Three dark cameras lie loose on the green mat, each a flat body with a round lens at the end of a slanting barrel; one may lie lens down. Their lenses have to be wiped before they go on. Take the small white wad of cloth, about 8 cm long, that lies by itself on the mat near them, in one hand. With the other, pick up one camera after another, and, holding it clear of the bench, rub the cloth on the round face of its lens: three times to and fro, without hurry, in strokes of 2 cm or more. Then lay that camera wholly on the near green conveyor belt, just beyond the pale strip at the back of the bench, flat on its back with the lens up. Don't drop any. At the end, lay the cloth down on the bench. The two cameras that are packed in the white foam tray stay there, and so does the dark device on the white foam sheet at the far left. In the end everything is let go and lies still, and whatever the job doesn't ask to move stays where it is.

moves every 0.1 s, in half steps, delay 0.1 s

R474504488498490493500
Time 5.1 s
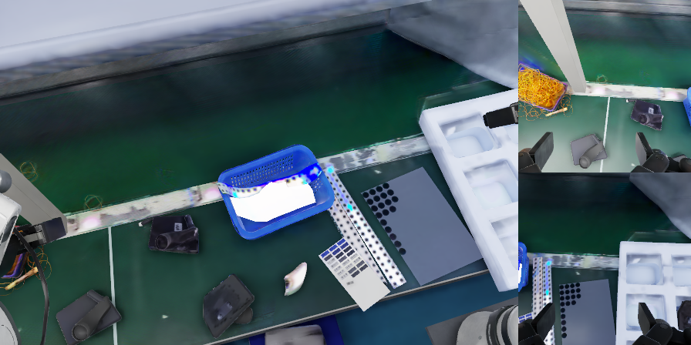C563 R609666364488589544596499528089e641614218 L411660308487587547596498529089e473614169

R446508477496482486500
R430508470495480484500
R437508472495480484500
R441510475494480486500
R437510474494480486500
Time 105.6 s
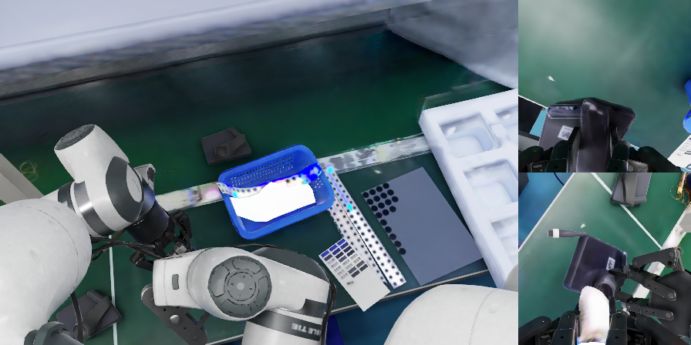C563 R468709306472591529430460558029e586597252 L459727315534589470566500575037e446588245

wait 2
R501504504
R503506509499500498490
R503506511
R501504511497498497490
R501506509
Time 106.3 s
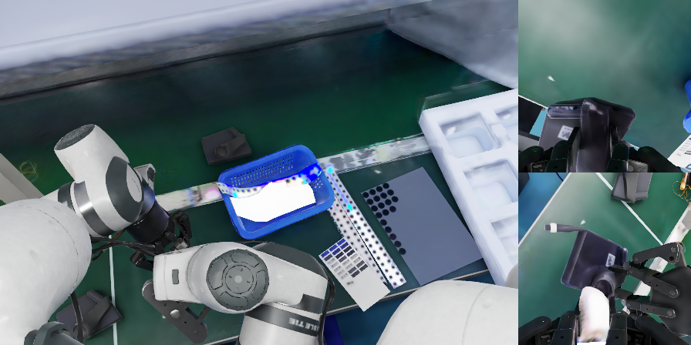C563 R469710308473592529429461559029e585598253 L459727315534589470566500575037e446588245

R502504507
R499504502
R497508497
R498510501
R496508505
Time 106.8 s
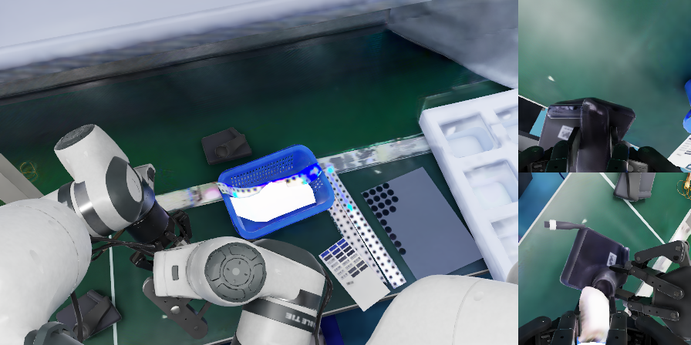C563 R469712309474593528428462559029e584598254 L459727315534589470566500575037e446588245

R497508503
R497508503
R497508503
R497510503
R500500500 L502496499
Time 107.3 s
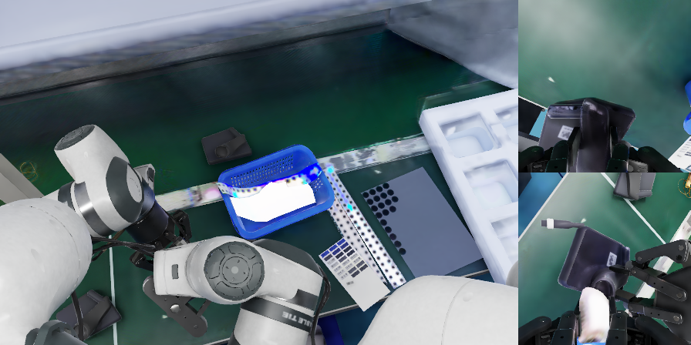C563 R468714310474593527428462559029e582599254 L459727315533589470566500575037e446588245

R500500500 L504496499
R502498499 L504494499
R502498501 L504496499
R504496499 L504496499
R504496499 L502498499
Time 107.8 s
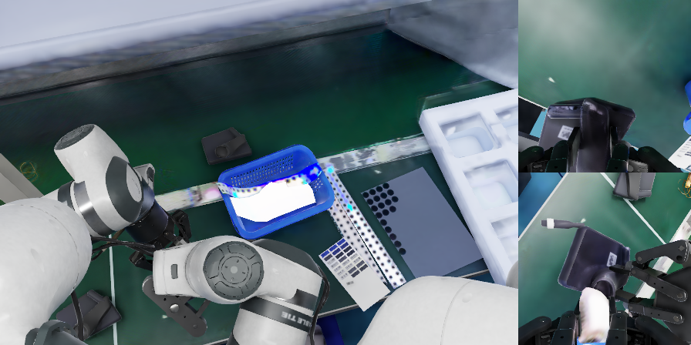C563 R468713310474593527428462559029e582599254 L459727315533589470566500575037e446588245

R504496499
R506496500
R504496499
R504498499
R497500495
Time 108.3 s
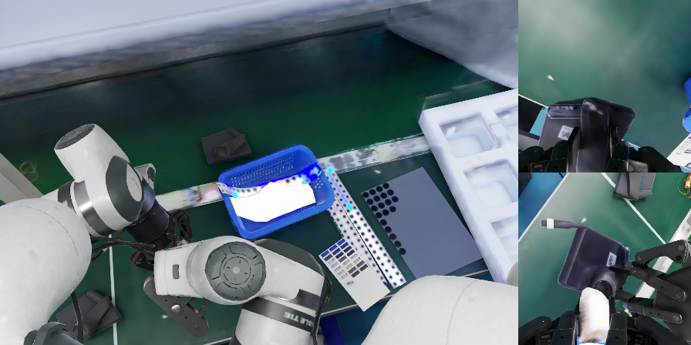C563 R469713310474593528428462558029e583599254 L460726315534589470567500575037e446588245

R493502489
R484506483
R479510479
R481508480
R485504481 L505496504
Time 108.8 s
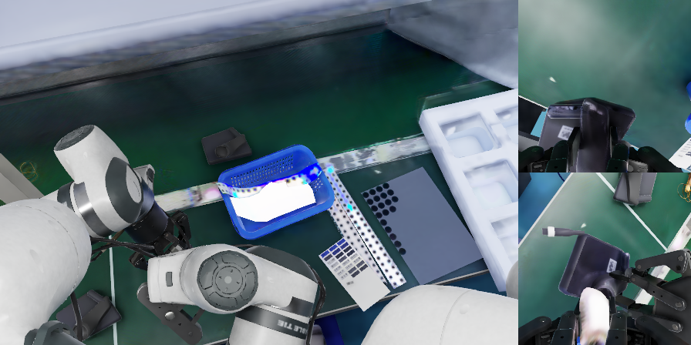C563 R466714307474592528428462558029e582600253 L459727315533589470567500575037e446588245

R497502491 L508494502
R506502502 L506496502
R518500518
R525498527 L497500495
R532500533 L495502494
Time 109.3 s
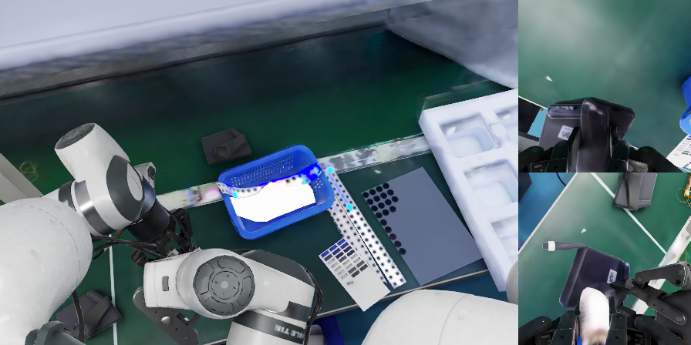C563 R465713306473592527428462559029e581600252 L460726316534589471566500575037e446588245

R534502533 L496502493
R527502527 L496502493
R520500517 L495500494
R504500499 L497500497
R493504488
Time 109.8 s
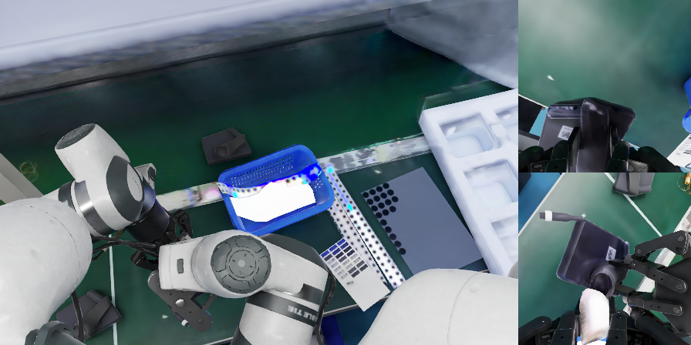C563 R470713312474592527428462559029e583598255 L460727315534589470566500575037e446588245

R479508475
R470508468 L501502504
R474506469 L503500505
R482502471 L507496504
R497502491 L509496505
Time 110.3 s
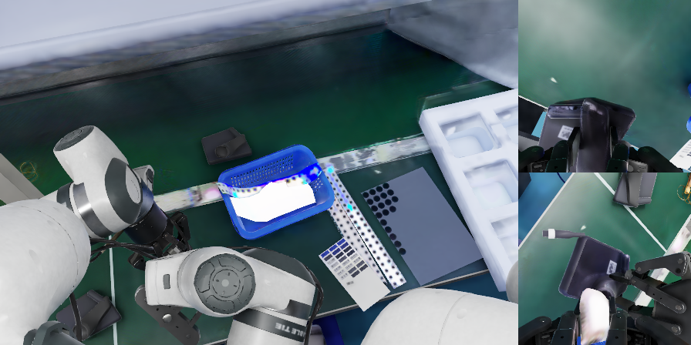C563 R465714306474592528428462558029e581600252 L458727315533589470567501574037e446588245

R504500499 L509496505
R515500513
R523500522
R529500530 L497500495
R533502535 L495502494
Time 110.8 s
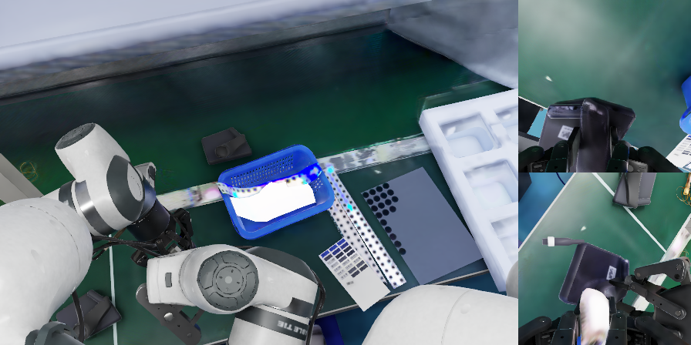C563 R466713307473592527428462559029e582600253 L460726316534589471566500575037e446588245

R530504530 L494502492
R522502517 L494502492
R504500499 L495502494
R493502488 L496500501
R480504475
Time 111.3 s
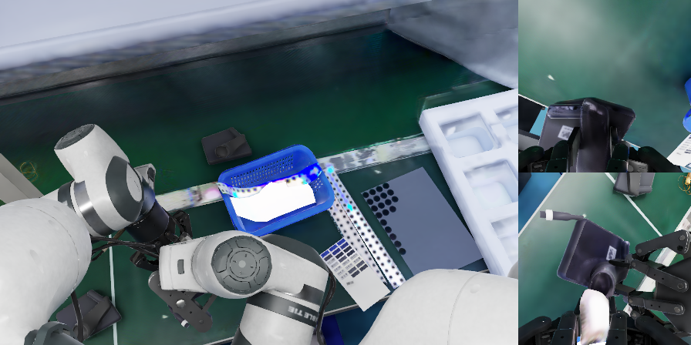C563 R470713311474592527428462558029e583598255 L459727315534589470567500575037e446588245

R472510468
R473508471
R480506475 L507498504
R493500488 L511494505
R504500501 L509496505
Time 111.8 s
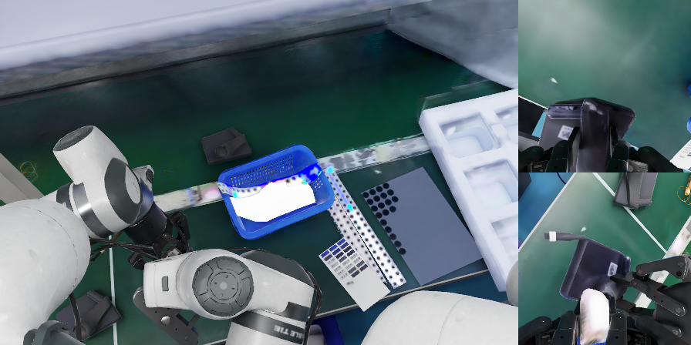C563 R465714306474592528428462558028e581600252 L458727315533589470567500574037e446588245

R516500515 L506498502
R525500522
R529500530 L501500496
R531500535 L495502494
R528502532 L494502492
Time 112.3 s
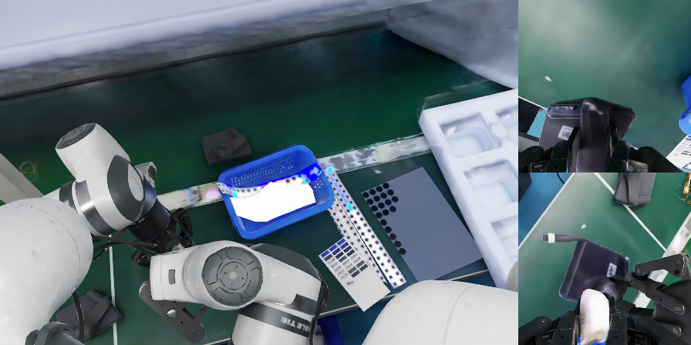C563 R468713309473592527428462559028e583599254 L460727316534589471566500575037e446588245

R521502519 L495500494
R506502500 L495500496
R495500488
R487502479
R485506481
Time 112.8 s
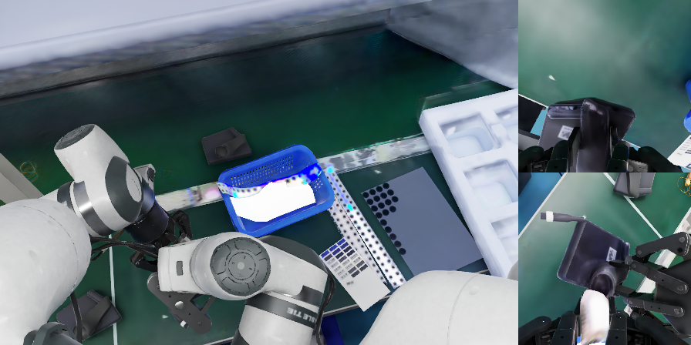C563 R469713310474592527428462558028e583598255 L459727315534589470567500575037e446588245

R486508485
R487506488 L503500503
R490502484 L507498504
R489500482 L509496505
R492500485 L507496504
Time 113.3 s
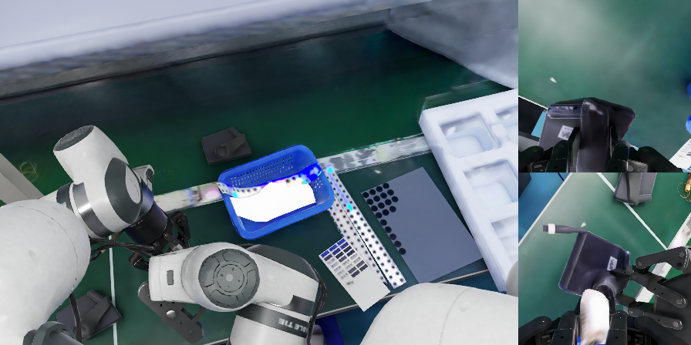C563 R467714308474592528428462558028e582600253 L458727315533589470567500574037e446588245

R491500483 L505496504
R494502486 L504498501
R497502491
R501500496
L497502497
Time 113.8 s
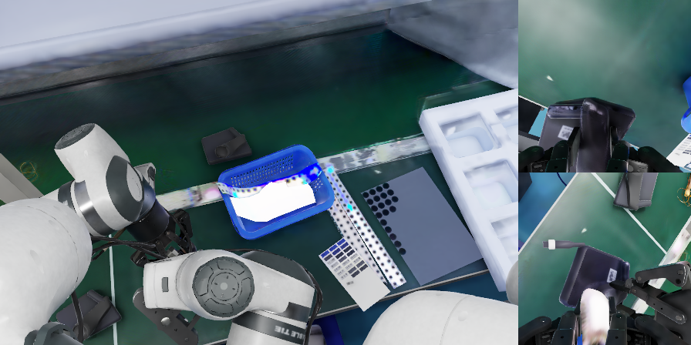C563 R465713305474592528428462558028e581600252 L460726316534589470566500575037e446588245

R500500500 L497502497
L497502497
L497502497
L496502499
L496502499
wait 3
